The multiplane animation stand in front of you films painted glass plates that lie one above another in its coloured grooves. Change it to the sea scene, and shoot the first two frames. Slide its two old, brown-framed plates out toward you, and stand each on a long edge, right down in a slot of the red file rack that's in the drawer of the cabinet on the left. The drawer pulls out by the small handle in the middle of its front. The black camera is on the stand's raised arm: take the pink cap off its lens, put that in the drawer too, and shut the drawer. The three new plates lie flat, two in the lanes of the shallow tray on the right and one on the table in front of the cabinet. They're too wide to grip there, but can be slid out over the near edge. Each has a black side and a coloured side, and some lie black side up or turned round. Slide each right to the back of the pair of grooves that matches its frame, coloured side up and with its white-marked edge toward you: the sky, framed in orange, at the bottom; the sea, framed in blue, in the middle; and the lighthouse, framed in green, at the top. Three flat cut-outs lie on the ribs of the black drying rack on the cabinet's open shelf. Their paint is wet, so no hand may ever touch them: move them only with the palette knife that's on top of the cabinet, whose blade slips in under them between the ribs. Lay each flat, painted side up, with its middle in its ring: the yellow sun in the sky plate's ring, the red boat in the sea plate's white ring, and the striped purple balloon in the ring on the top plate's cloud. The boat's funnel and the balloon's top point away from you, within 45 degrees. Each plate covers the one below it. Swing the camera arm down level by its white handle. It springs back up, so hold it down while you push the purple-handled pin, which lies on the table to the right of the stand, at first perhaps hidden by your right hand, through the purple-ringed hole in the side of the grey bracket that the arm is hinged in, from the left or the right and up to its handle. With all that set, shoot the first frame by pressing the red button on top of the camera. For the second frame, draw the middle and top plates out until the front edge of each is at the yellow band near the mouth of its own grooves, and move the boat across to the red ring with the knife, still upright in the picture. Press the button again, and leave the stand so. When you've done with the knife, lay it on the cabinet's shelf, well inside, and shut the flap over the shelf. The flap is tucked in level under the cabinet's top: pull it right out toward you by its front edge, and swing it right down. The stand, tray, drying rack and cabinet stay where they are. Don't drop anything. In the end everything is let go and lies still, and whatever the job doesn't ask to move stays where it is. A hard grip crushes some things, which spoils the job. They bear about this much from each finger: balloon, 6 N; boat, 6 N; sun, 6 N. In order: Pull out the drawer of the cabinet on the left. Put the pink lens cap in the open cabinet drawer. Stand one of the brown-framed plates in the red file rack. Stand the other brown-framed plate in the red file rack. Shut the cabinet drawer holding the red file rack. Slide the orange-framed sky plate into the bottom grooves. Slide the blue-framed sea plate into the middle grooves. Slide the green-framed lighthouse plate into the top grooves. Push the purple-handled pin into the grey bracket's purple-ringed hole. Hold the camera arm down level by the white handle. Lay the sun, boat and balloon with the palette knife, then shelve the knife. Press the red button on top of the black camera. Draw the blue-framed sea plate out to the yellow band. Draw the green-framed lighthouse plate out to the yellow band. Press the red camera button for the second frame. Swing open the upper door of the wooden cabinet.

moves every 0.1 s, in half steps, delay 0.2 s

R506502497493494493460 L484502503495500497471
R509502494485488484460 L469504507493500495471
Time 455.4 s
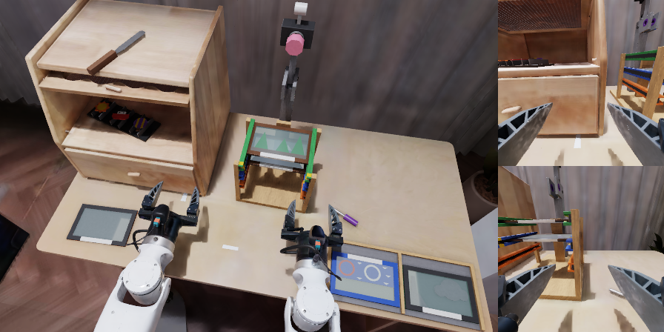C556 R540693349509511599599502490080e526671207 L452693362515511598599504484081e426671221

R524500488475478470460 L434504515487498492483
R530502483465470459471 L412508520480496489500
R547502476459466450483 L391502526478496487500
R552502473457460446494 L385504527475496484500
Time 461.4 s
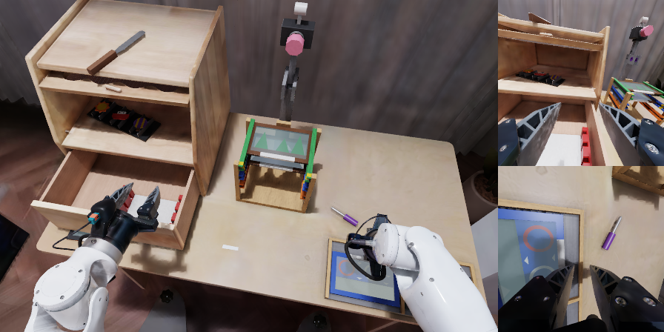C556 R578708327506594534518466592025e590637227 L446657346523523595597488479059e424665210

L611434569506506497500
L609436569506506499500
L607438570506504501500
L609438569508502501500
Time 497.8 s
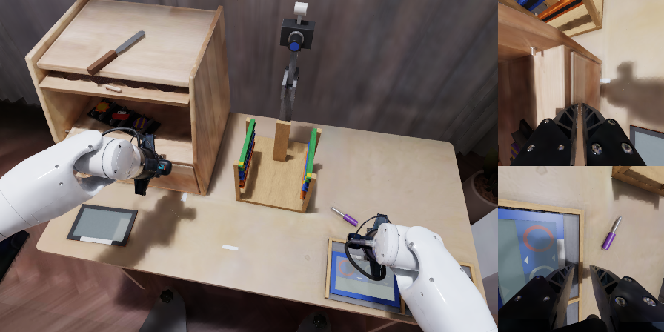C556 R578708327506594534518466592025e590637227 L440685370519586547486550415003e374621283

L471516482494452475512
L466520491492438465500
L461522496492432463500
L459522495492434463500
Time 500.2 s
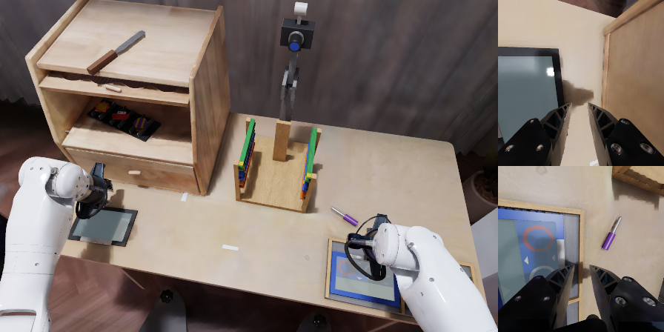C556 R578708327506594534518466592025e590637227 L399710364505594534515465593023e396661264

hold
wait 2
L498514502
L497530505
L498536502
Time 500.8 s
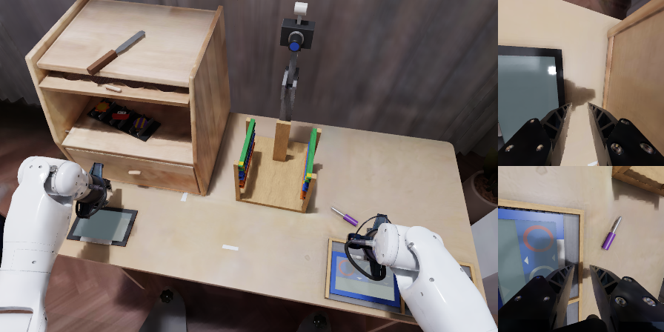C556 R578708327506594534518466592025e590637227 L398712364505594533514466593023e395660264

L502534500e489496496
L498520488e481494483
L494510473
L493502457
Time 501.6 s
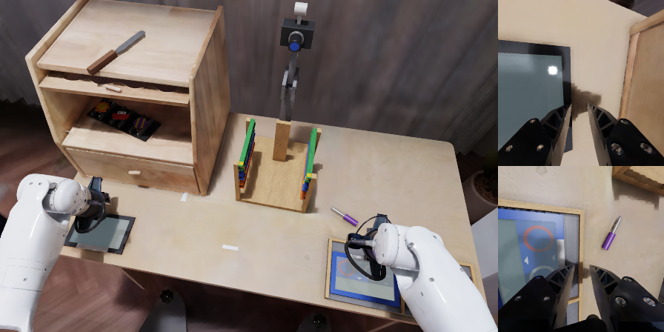C556 R578708327506594534518466592025e590637227 L396717352506594533514466593023e389660252

L487500435
L492478461502500502500
L495458485504498501500
L495460483521496503500e478478441
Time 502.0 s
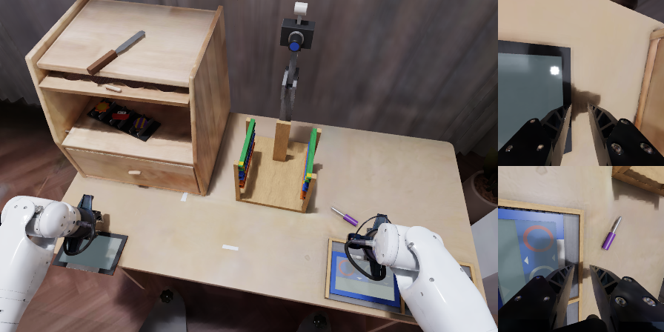C556 R578708327506594534518466592025e590637227 L394716342505594533514467593023e385658240

L490476465535494504500e492480392
L488492441544492507500
L486492439552488508500
L487498435550488506500
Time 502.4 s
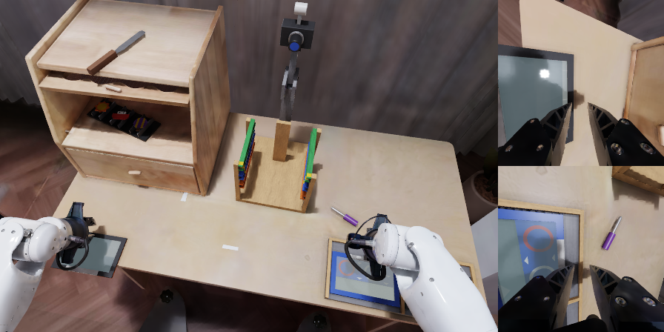C556 R578708327506594534518466592025e590637227 L392710335499581559511442580023e388654219

L488496439547488504500
L488500441545486503500
L488506441543486501500
L488514439543486501500
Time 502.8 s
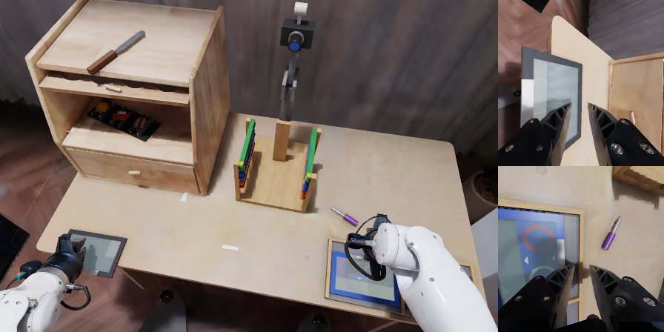C556 R578708327506594534518466592025e590637227 L390708325491554584508417555023e402650197

L488516437544484499500
L489520435544482497500
L489522435544482499500
L492536453538484498500
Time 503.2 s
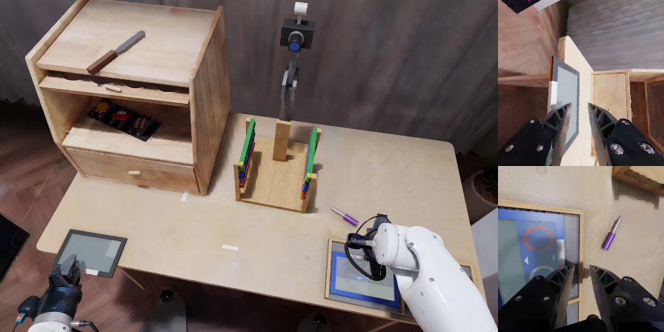C556 R578708327506594534518466592025e590637227 L388709315482526595503404527023e413649190

L495550470534486496500e542552544
L498548488522490496500e528548546
L497544496510494498500
L498520500
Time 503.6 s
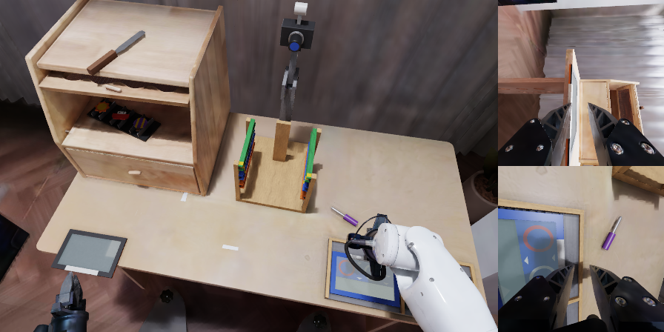C556 R578708327506594534518466592025e590637227 L387717308473501596500400501023e421656195

L500508500
hold
hold
hold
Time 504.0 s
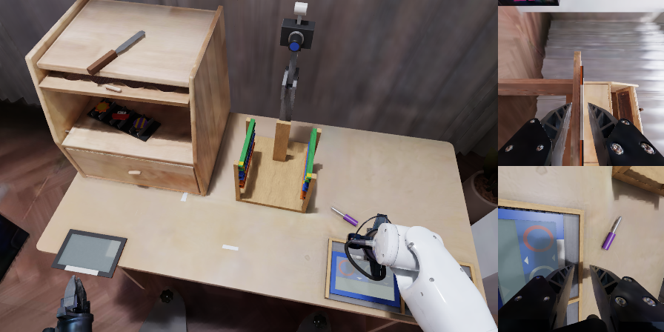C556 R578708327506594534518466592025e590637227 L387718308472500596500400500023e422659198

L503500520
L507498541500502500500
L508498549
L507498543
L504500524500500500476
L501500506500500500476
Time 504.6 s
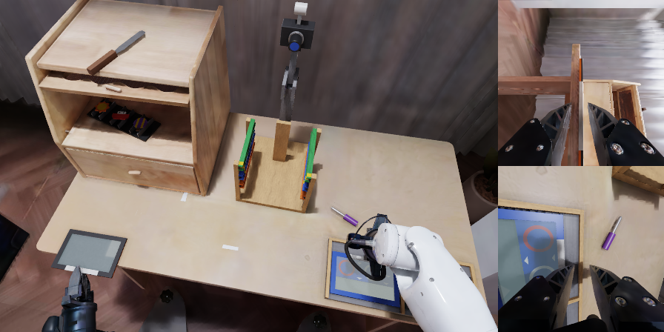C556 R578708327506594534518466592025e590637227 L388718317473500596500400500017e422661201

L500504498500500500489
L500502498500500500495
L500500500500500500494
L500500500500500500494
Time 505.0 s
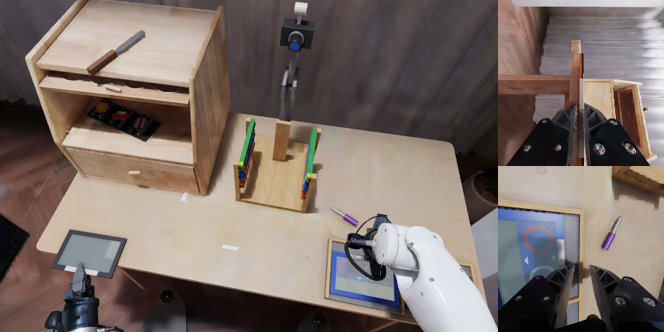C556 R578708327506594534518466592025e590637227 L388718317473500596500400500006e422661202

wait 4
L500480500
L500458500
L513438506498504512494
L526432512496510525494
L553430524493522546494
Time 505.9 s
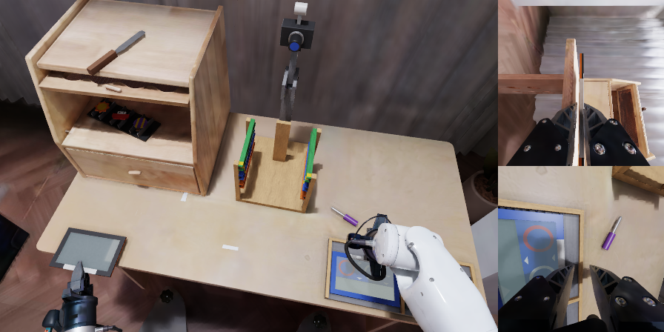C556 R578708327506594534518466592025e590637227 L390711318476501597506400502006e420658198

L570432531490528562494
L585428535490532573494
L593424537489536579494
L597424537491536581494
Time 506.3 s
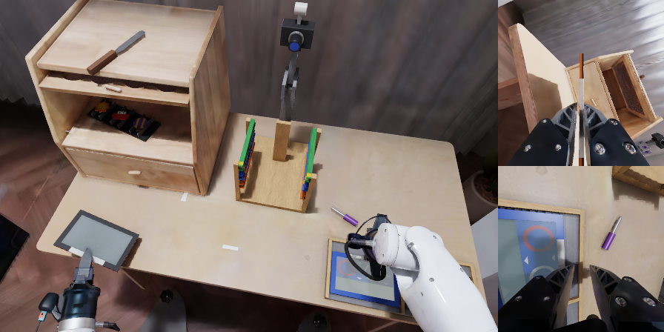C556 R578708327506594534518466592025e590637227 L403700323493502600546411506006e414653194

L599426535493536580494e451480500
L606440529499536581494e459490511
L608446527506534584494
L615466522513534581495
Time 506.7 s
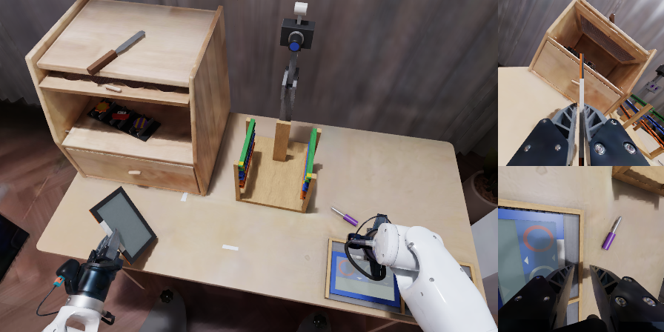C556 R578708327506594534518466592025e590637227 L423687330515512598589456492006e404650195

L618472517519536578494
L621494509523536577494
L625500506531538576494
L627522497534538573495
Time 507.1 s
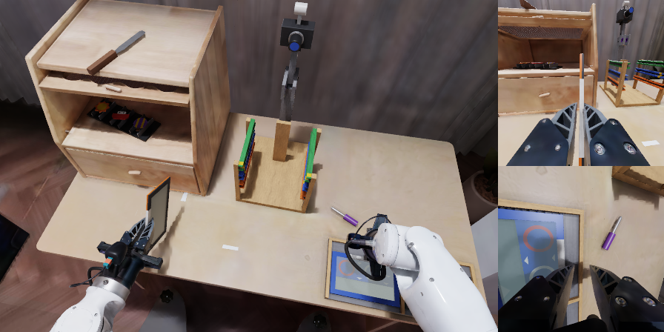C556 R578708327506594534518466592025e590637227 L449683334533514593590525464006e396653204

L629530495538538573495
L633536493540538572495
L635534494542536570494
L633534493543530566494
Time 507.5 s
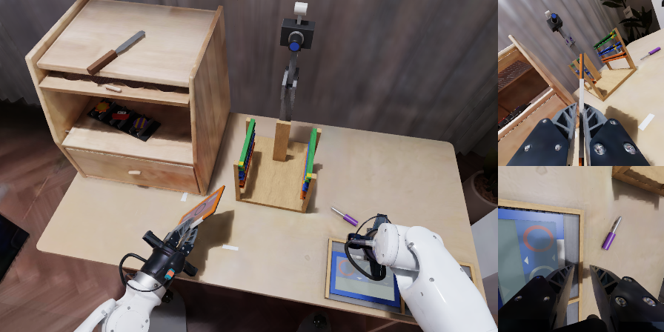C556 R578708327506594534518466592025e590637227 L476689333551512585549577460006e395660218

L631530493546526559495
L616524493544516544495
L603520495542508532495
L582518503532504521495
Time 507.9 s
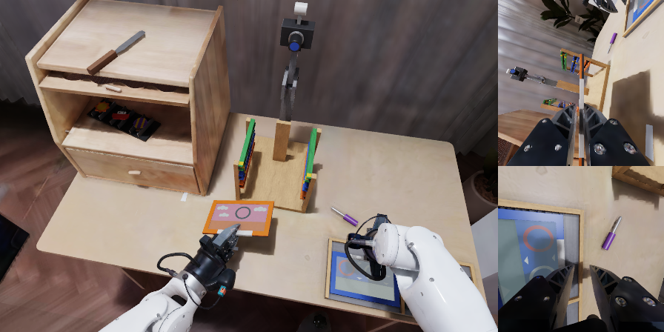C556 R578708327506594534518466592025e590637227 L500694332559506581510599486006e403667231

L563514512523502515495
L534506523511500508495
L517502528
L506498521
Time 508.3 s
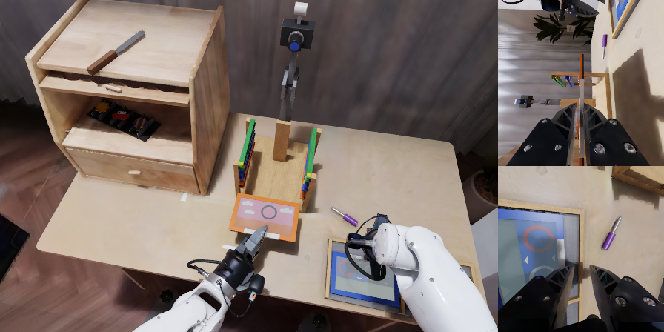C556 R578708327506594534518466592025e590637227 L511696335560501580500600499006e411671237

L500498510
hold
hold
hold
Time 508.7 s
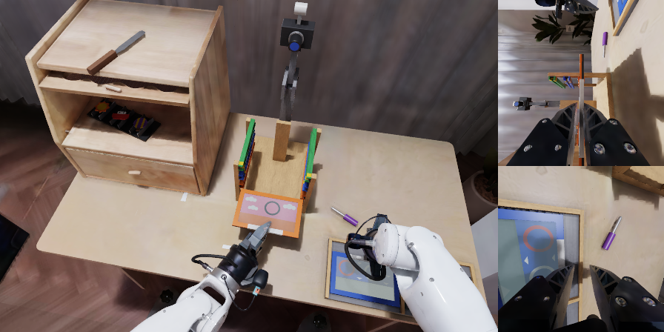C556 R578708327506594534518466592025e590637227 L511696337560501580500600499006e413672239

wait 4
L504498510
L505498517502500500494
L504498522
L504500522
L502500514
L501500506
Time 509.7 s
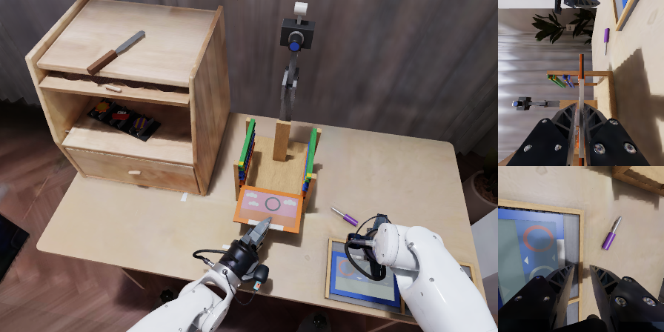C556 R578708327506594534518466592025e590637227 L512696341560500580500600500006e414672241

hold
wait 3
L503500520
L508500537
L512500561
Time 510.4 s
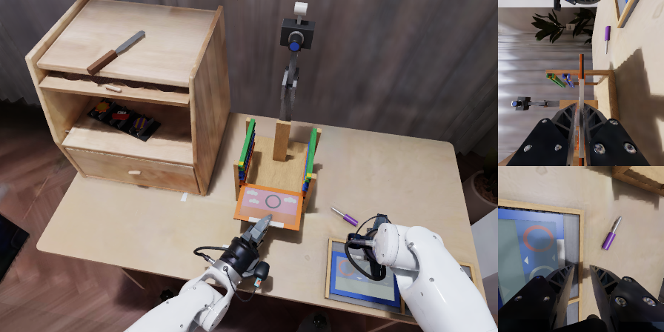C556 R578708327506594534518466592025e590637227 L513696343560500580500600500006e416672245

L515502577
L516500587
L516500589
L516500587
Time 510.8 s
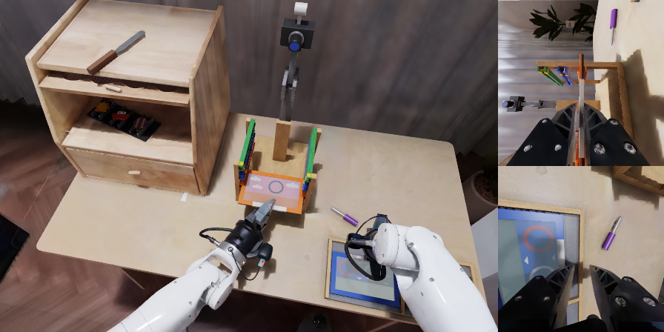C556 R578708327506594534518466592025e590637227 L516696357560500580500600500006e422672253

L516502585
L511502565
L508502547
L505502532
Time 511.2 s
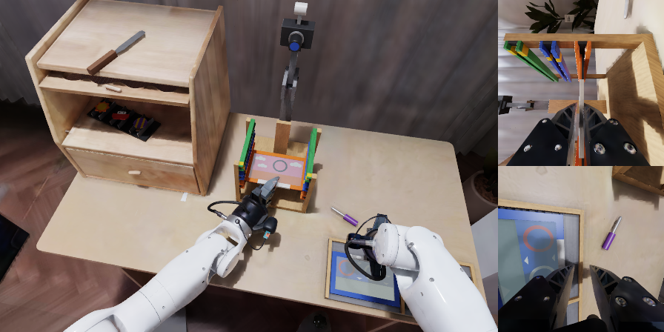C556 R578708327506594534518466592025e590637227 L519696374560500580500600500006e430669265

L504500524
L500502512
L499500504
hold
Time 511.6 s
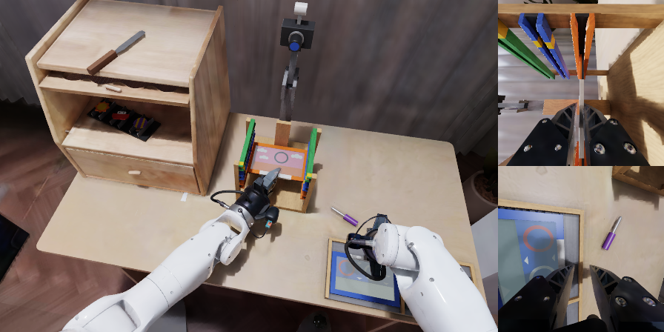C556 R578708327506594534518466592025e590638228 L520696377560500580500600500006e433668269

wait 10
R498516500 L499500504500500500514
R496532503 L499500504500500500514
R494542499 L495500481500500500512
R498538498 L491504455
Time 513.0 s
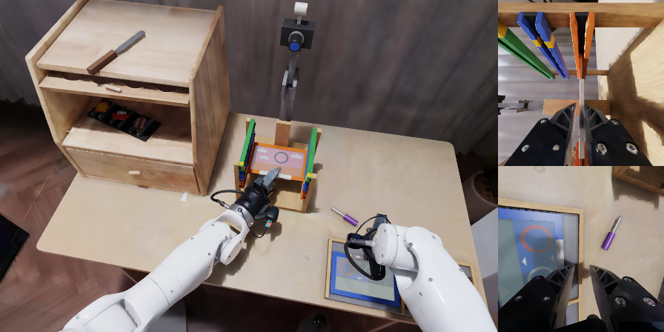C556 R577711327507594534518465592025e589639228 L520695378560499580501600501018e431669267

R497522484 L487504433495502497500
R494510473 L484496428491506493500
R491502455 L474480425475514482500
R488502441 L464464427459520470500
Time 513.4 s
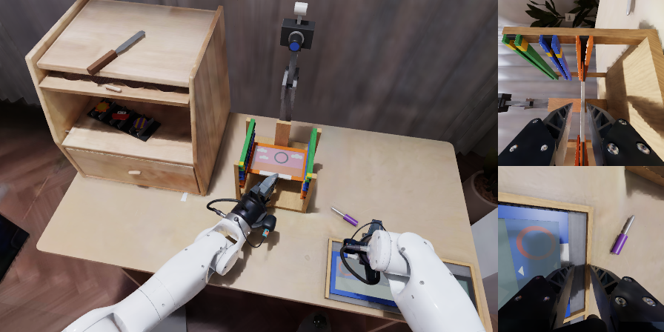C556 R577715325507594534518465592025e589639226 L517696367561501579503600497019e425670261

R487504433 L453446433447524460500
R487506433 L449442433438528455500
R491484457500500500500 L446442442441526459500
R494460479 L449446448443524461500
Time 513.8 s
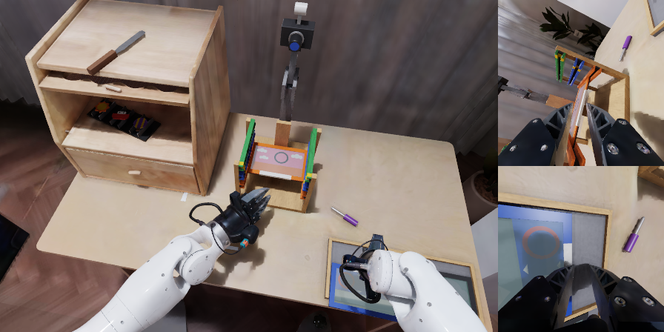C556 R575715314507594535518465592024e592633219 L509688352576512564524586455019e411670250

R498462488510498500500 L452452451443526461500
R497478482518496501500 L450458455445528462500
R495498468518496501500 L449462458445530460500
R493502469516494501500 L449468458443532459500
